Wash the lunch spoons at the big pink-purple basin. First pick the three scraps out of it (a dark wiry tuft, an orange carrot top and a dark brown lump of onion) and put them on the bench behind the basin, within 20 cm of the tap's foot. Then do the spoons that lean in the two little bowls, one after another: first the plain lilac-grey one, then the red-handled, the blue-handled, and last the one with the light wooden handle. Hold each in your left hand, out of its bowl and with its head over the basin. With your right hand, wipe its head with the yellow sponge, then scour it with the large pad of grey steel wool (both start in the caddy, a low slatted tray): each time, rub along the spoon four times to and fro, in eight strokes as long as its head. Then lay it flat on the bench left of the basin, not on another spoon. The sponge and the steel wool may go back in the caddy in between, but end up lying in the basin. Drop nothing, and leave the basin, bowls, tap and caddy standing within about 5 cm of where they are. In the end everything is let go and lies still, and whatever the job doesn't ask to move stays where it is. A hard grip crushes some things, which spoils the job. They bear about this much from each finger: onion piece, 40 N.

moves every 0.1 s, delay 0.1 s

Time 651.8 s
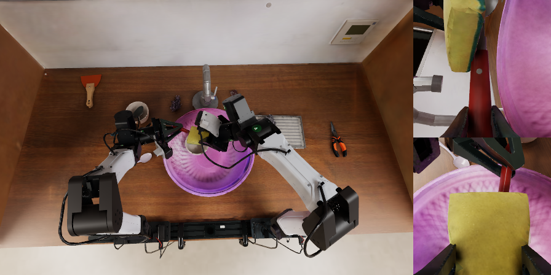C569 R500681317433573515525503597044 L482684329595513529495596472016

R498493500505497502490 L502493498499503498490
R498493500505497502490 L502493498499503498490
R498493500504497502490 L502493498500503498490
R498494499504498502490 L502495497500502498490
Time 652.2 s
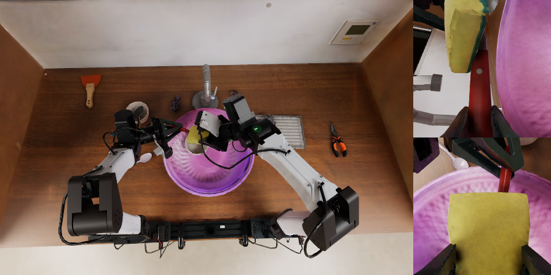C569 R500680318433573516524502597044 L482684329595513528495596472016

R498495499503498502490 L501497497
R498495499503498501490 L501497497
R498496499503498501490 L501498497
R498496499503498501490 L501498497
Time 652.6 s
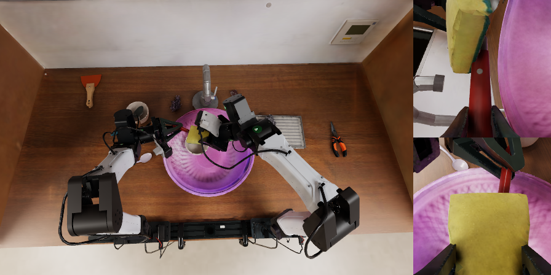C569 R500680318433572516524501597044 L482683329595512528496596471016

R498496499503498501490 L501498497
R498496500503498501490 L501499498
R499496500503498501490 L500499498
R499497500503498501490 L500500498
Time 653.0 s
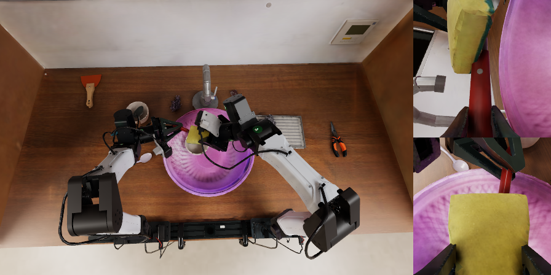C569 R500680317432572516524501597044 L482683329596512527497596471016

R499497500503498500490
R499497501503498500490
R499497501503498500490
R499497501503499500490
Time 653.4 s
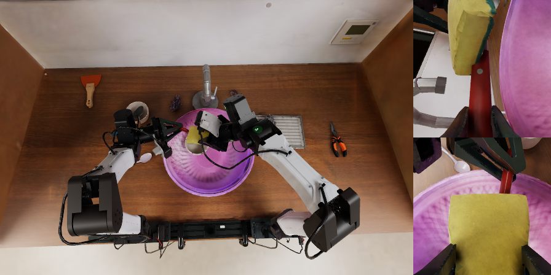C569 R499679317432571515523502597044 L482683328596511526497596471016

R499497502503499500490
R500498501503499500490
R500499501503499500490
R500501501503499500490
R500502501503499500490
R500502501503499499490
R500501501503499499490
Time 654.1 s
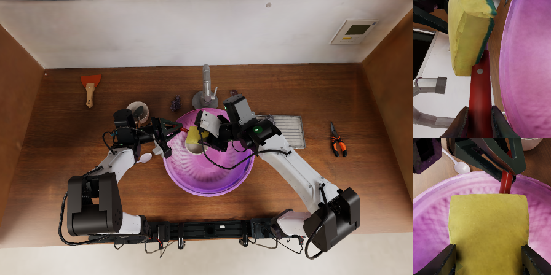C569 R499679317431571515523501597044 L482683328596511526497596471016

R500501501503499499490
R507501497504499503490
R515501494505499508490
R524500487503498507490
R532499484501499503490
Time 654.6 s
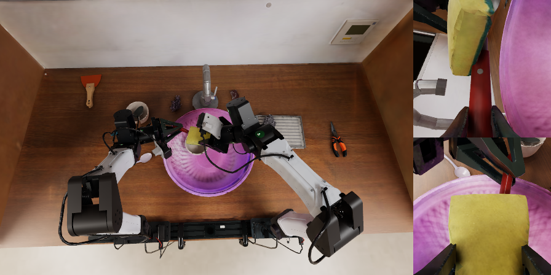C569 R501679314425564516521501598044 L484682326597510523497596472016

R535499486 L496501504
R539500488503501497490 L491503508499495502490
R535503492504502496490 L485507514499491503490
R531505496504503495490 L480509520499488504490
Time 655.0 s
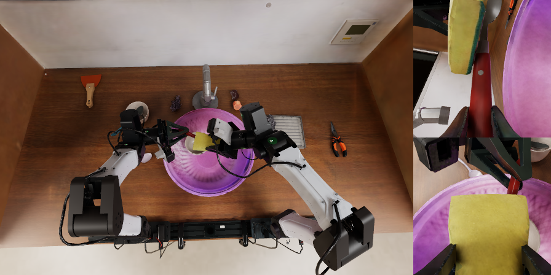C569 R506677310421561512517502599044 L489680322599507513497596472017

R518507506503505494490 L477510524499485505490
R508509512503506493490 L476511526499484505490
R497510518503506492490 L475512527499483506490
R486511524502507492490 L476512526498483506490
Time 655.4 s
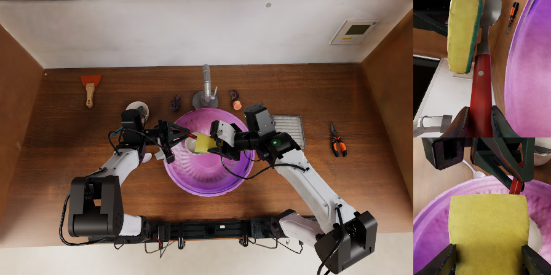C569 R505677311421561513516500599044 L487680323599506515498596474016

R481510524501507493490 L480512524498485505490
R477507522500506495490 L486511519498488504490
R481504514500504496490 L493509513498492504490
R484503507499502498490 L499508508497496502490
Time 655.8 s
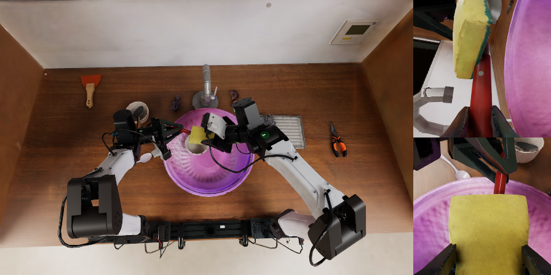C569 R501680319426565518522498597044 L482681327596509525498596474016

R496501496 L502506505498498502490
R506499490 L502504504
R518499483 L502503504
R528497478 L502503504
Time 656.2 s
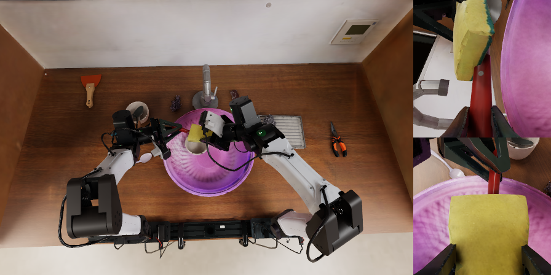C569 R502680318427565520524498597044 L483682327597510524497596471016

R531496475 L499503506
R532497477 L495502507501497501490
R525499483 L493502508501496501490
R518500489 L493501507501496501490
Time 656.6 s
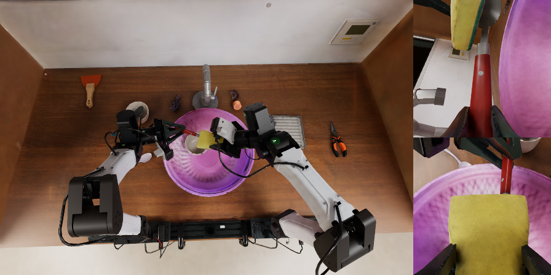C569 R510679312426564518523500597044 L484683327597511524496596471016

R502500498 L494500505
R491500504 L496499502
R479499512
R470493519505501500490 L504501495500503499490
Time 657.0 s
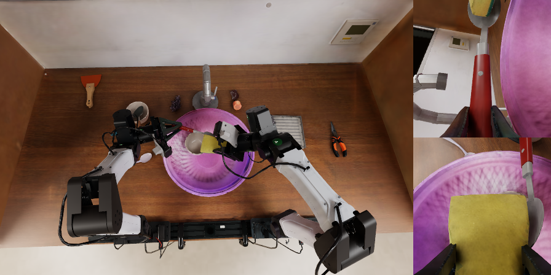C569 R510684310427568512521505598044 L481682330595512530497596471016

R466483525507502502490 L506501493501505499490
R466473529509502503490 L506501493501504499490
R473465529511502505490 L505502494501504500490
R479462526513502507490 L504503494500503500490
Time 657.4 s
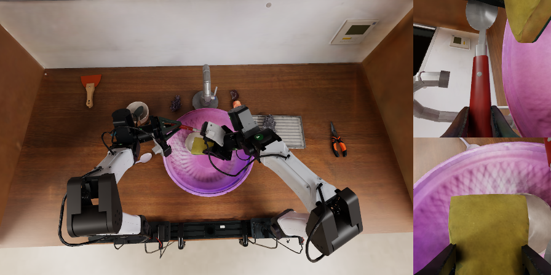C569 R502690312431572508521509597044 L481682330595511529497596471016

R493460519513502507490 L504503494
R503460514514501508490 L504502495501503500490
R515459507514501508490 L504502495
R526459500514500508490 L504502495
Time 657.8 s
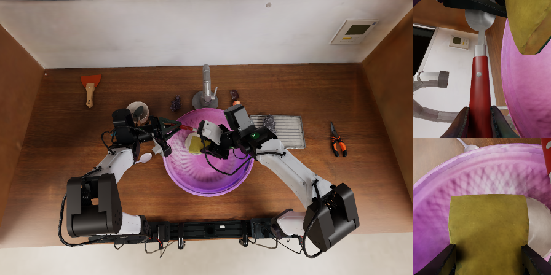C569 R502690311431572508521510597044 L482682329595511528497596471016

R532459499514501507490 L501502497
R532461501515501506490 L497503501
R522467502514500506490 L496503502
R514473503512498505490 L496503503498497500490
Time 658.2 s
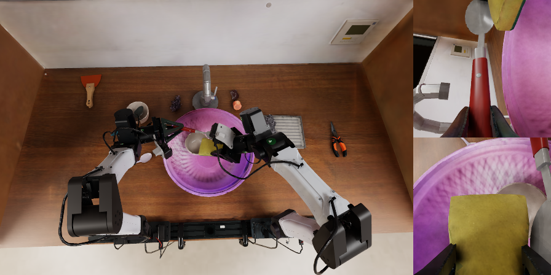C569 R512686308430570512524507597044 L483682327597510524496597474016

R498475508511498505490 L496504504497497500490
R486475514511498505490 L497504503497497500490
R473475519511498505490 L497504503497497500490
R465477525510499505490 L498504502498497501490
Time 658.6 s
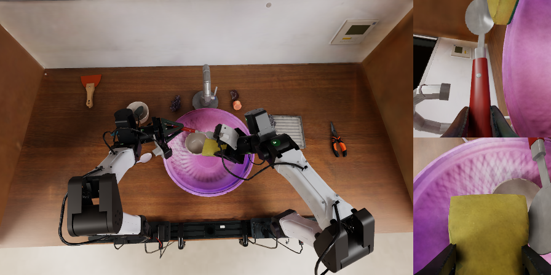C569 R511687309429570511522507597044 L483682328596510525497596474016

R463473529510500505490 L498503502498498500490
R465468530510502505490 L499502501
R471462528511502506490 L500501500
R477459525512501507490 L501502498
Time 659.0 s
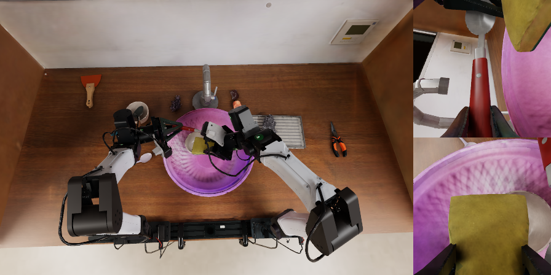C569 R502691312431572509522509597044 L482682329596511527497596472016

R491458518513500508490 L501502498
R502457512514500509490 L502502498
R513457505514499509490 L502501497
R524457498514499508490 L502501497
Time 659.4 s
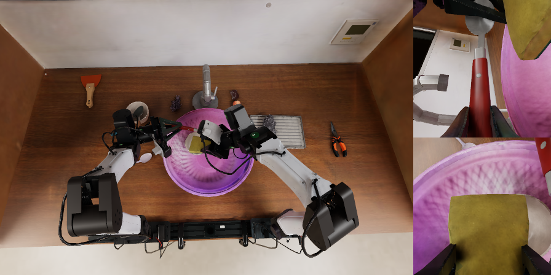C569 R502691312431572508522510597044 L482682328596510527498596471016

R530458497515499508490
R529461497515499507490
R519467497513497506490 L500498502
R511471499512496506490 L500498502
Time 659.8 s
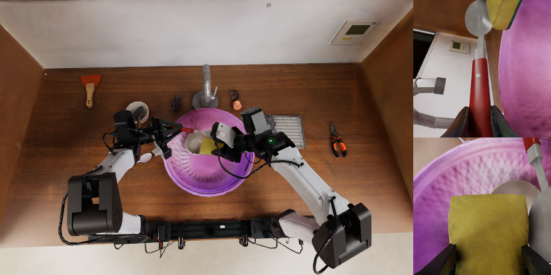C569 R513686309431571513525507596044 L482683328596510526498595470016

R495473506511496506490 L500498502
R484474511511497506490 L500498502
R472474517510497506490 L500498502
R463476522509498506490 L500498502
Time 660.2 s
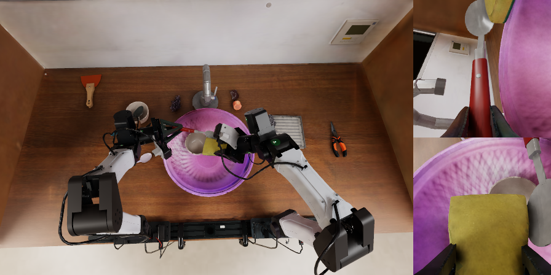C569 R510688310430570512522506597044 L482683328596510526498596471016

R462473526509499506490 L500498502
R463468527510501506490 L499498502
R471463527511501507490 L500497501
R477459525513501507490 L501496499
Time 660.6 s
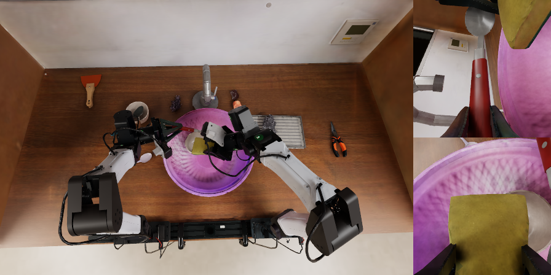C569 R502691312431572508522510597044 L482684329595512529497596471016

R485453523514501508490 L501495498
R489448520515500508490 L502496497501503499490
R497433515515500508490 L502497496500503499490
R504420511515499508490 L502498495
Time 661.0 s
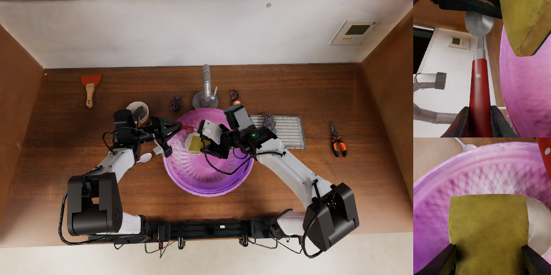C569 R502690312433574507523512596044 L482683329595511528497596472016

R502423513517499510490 L501499497
R498428518521499512490
R496440516520498511490 L499501502
R496454511515498509490 L498501504501497502490
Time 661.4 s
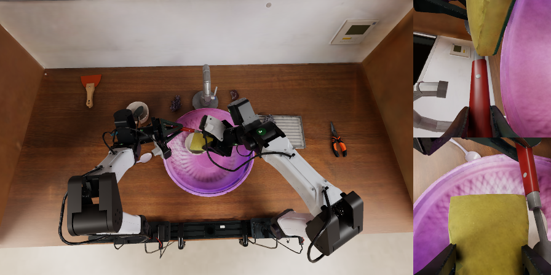C569 R503681312432572510524510597044 L483682327597510524498596471016

R496458511514498508490 L498502505500497502490
R496458511514498508490 L498501505500497502490
R496463508512498507490 L498501505500497501490
R497475503508498505490 L498500504501497501490
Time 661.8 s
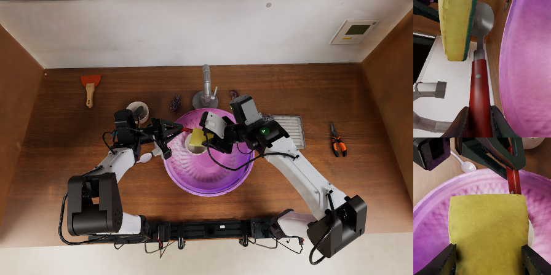C569 R502673315429568516523502597044 L483683327596511525497596471016

R498489500503498503490 L499499503
R499498500
hold
hold
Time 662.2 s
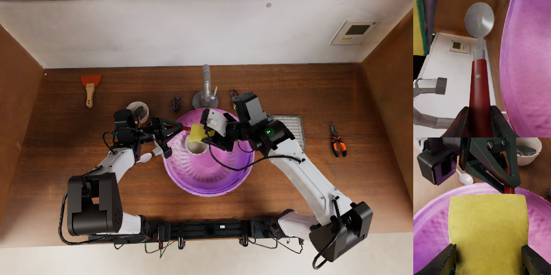C569 R502670315426566517521499598044 L482683329596511527497596472016

hold
hold
L500502498
R500502500 L500502498
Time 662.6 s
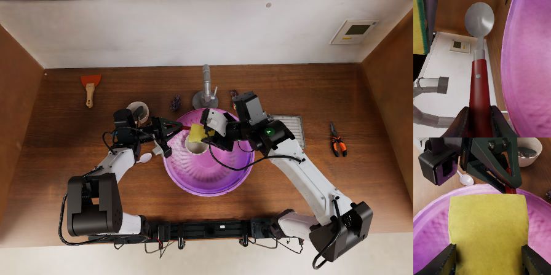C569 R502670315426565517521499598044 L482682329596511527497596472016

R500502500 L500502498
R500502500
R500502500
R500502500
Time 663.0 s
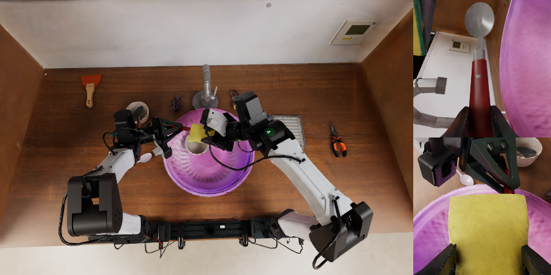C569 R502670315426566516521499598044 L482682328596510527497597474016

R500502500
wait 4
R500501505500495499490 L500499501504500498490
R501500510500490499490 L501499502509500495490
R501499516500484500490 L501504501507501492490
R500497517502479501490 L502514500498502490490
R498498514504478502490 L502519500488502492490
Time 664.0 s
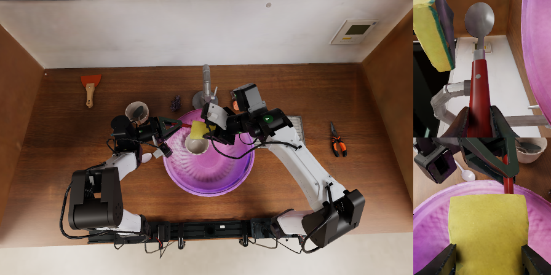C569 R503671321427568504509504600044 L482679329596498528502600501016

R497499510506480503490 L501517501483501494490
R497506504505486503490 L501511502487500496490
R497510500504491503490 L501509502491500498490
R498513498502494502490 L501511503492500498490
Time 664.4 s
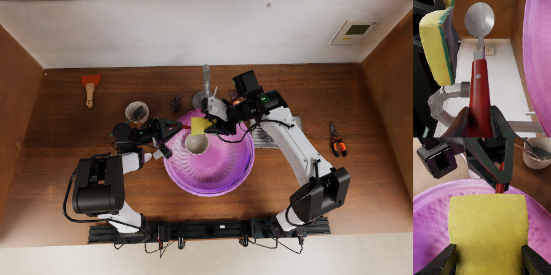C569 R503672324426567498497500600044 L482680329596497527505600494016

R499512497500496501490 L501510503493500499490
R501517495498498500490 L501508502495500499490
R501519495497499500490 L501503501
R502520494496499499490 L501502502
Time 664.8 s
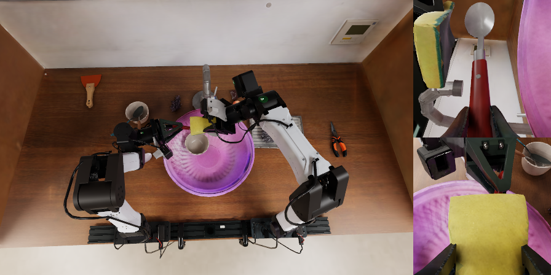C569 R502674325425566499495496600044 L483682329596498527506599487016

R502518494496499499490
R502518495497499500490
R502519495497499500490
R502516494497499499490
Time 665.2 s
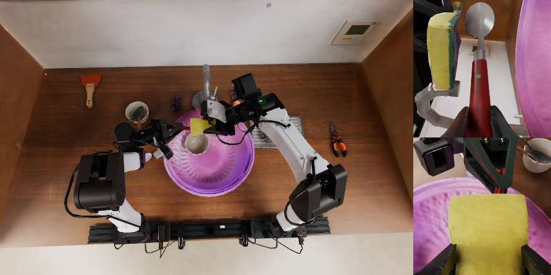C569 R502676325425566499495496600044 L483683329596498526506599487016

R501512494497499499490
R501510494497499499490
R501510494497499499490
R501510494497499499490
R501510494497499499490
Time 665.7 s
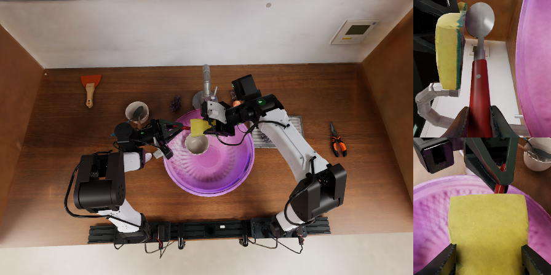C569 R502677325425566498495497600044 L483683329596498526506599487016

R501508495
R500506497
R500504498
R500503499
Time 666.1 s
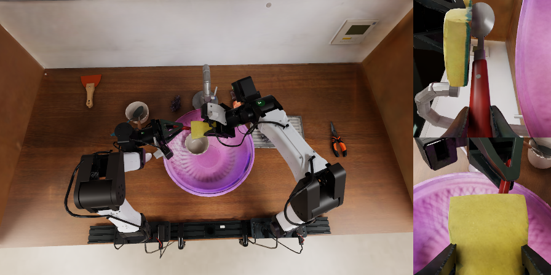C569 R502679324425566497494499600044 L483683329596498526506599487016

R500503499
R500503499
R500502500
R500502500
hold
R501502500
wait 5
R508502499500500502490
R516502497500500504490
R525500496500500503490
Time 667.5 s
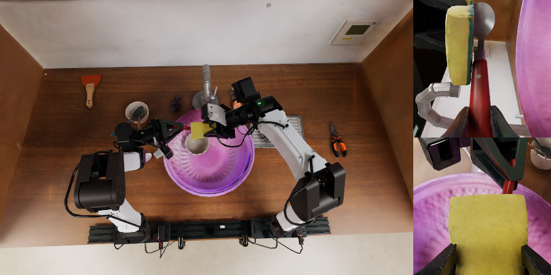C569 R503679322422562493492501600044 L484683329597498525506599488016

R531498497 L498498501
R531497499503502498490 L497498501
R522497501505502498490 L497498501
R521497500504502497490 L497498501
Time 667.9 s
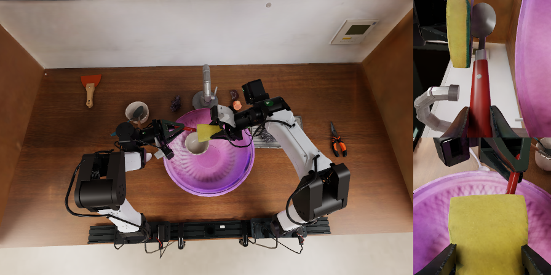C569 R508679322420560492491501600044 L484683329597498525506599488016

R522498500503503496490 L497498501
R522499500503503496490 L497498501
R520499500503502496490 L497498502
R519499499503502496490 L497498501
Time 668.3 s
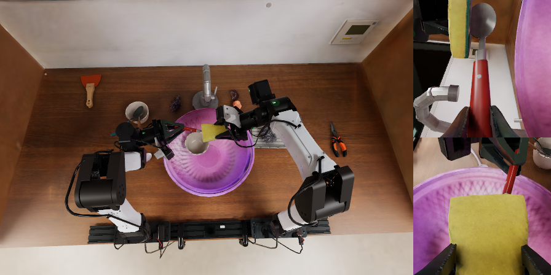C569 R512678321420559493492500600044 L484683328597498524506599487016

R517500499503502495490 L498498502
R517500499503502495490 L498498502
R518500499502503495490 L498498501
R516500499502503495490 L499498501
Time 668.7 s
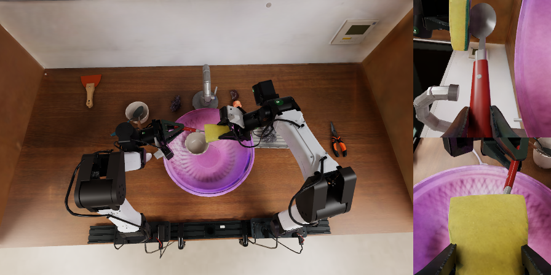C569 R515678321419559493492500600044 L483683329597498525506599487016

R513501499502503495490
R510501499502502495490
R510501499502502495490
R510502499501502495490
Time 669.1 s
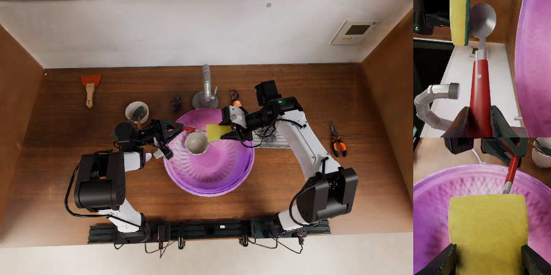C569 R516678321419559494492499600044 L483683329597498525506599487016

R510502499501503494490
R508502500501502495490
R506503501501502495490
R504504501500501496490
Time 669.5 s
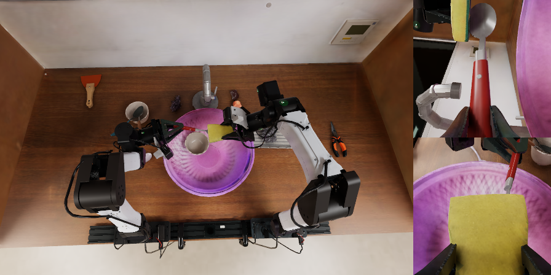C569 R517677321420560495493498600044 L483683329597497526506599488016

R503504501500501497490
R503503501
R503503501
R493504503500501499490
R484504505500501501490
R472505506
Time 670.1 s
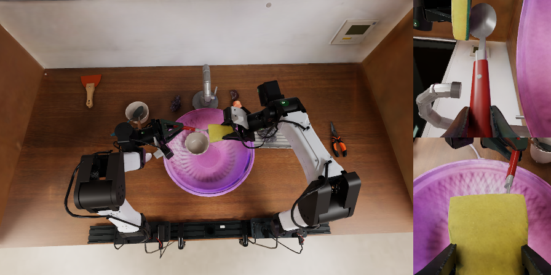C569 R517677322421561498494496600044 L483683330596497528506599488016

R462506504496500500490 L502501497
R456506501494500500490 L504502494499504500490
R452505499493498501490 L509501492500505500490
R464505501492500501490 L509501492500505500490
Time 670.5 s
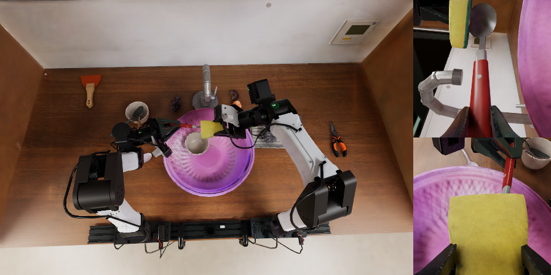C569 R506678324422562499494494600044 L481683331595497530507599488016

R474503503493500502490 L507502493499504500490
R490502501495500502490 L504502495499503500490
R502501499496499503490 L502502496
R515500496497499503490 L502501496
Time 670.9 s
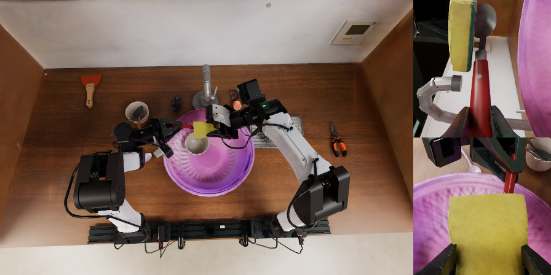C569 R505679324422563498495497600044 L482682330596497529507599488016

R526499494498498503490 L501502496
R532499495 L498502498
R534499497 L494501502
R526500500503499501490 L493501504
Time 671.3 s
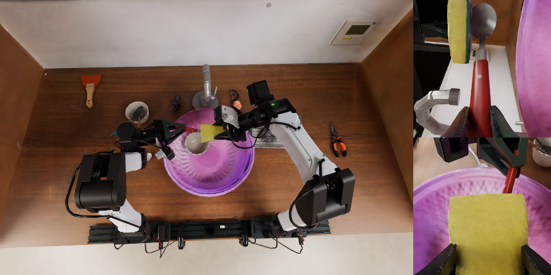C569 R514678321421561495495502600044 L485683328597497523506599487016

R515501500504498501490 L493500505500497500490
R498502502503498501490 L493500506500496500490
R486503503 L495500506500496500490
R473504505 L497500505500497500490
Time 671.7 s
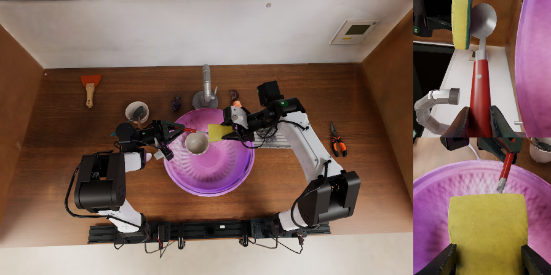C569 R517678321420560497494498600044 L484683328597498524506599487016

R463505506 L499500504
R458505503496500500490 L503500501
R457504502494500501490 L505500500
R465502502493500502490 L504500499
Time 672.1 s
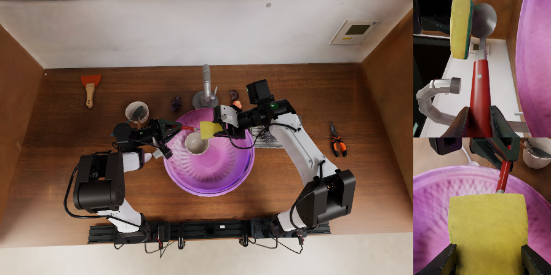C569 R508679324422562500495493600044 L482683330596498529506599487016

R472501502493500502490 L505500497
R489500500495499503490 L505500497
R502499498496499503490 L504500497
R515499495497498503490 L503500497
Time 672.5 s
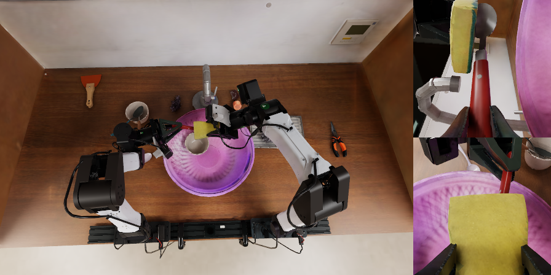C569 R505679324422563499496497600044 L482683330596498528506599486016

R525497493498498504490 L502499498
R531497494500498503490
R533497496502498502490 L495499502
R525499499503499502490 L494499503
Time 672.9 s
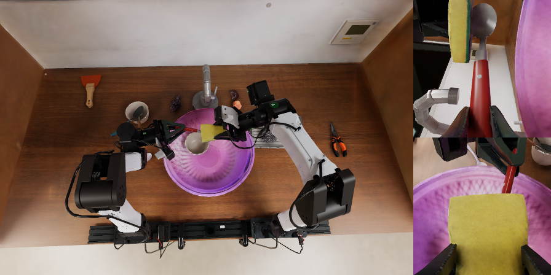C569 R515678321421561496496501600044 L485683328597498523506599487016

R514500499504498502490 L494499504501497500490
R497501501503498501490 L494499505501497500490
R485502502 L495499505500497500490
R472503505 L497499505500497500490
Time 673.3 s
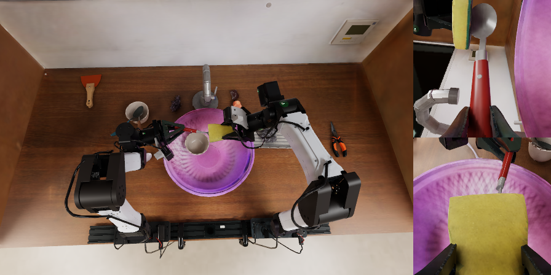C569 R517678322421561497495498600044 L484683328597498524506599487016

R462504505 L499499503
R458504503495499501490 L504499501
R457503502493499502490 L505499499
R464502503494499503490 L504499499
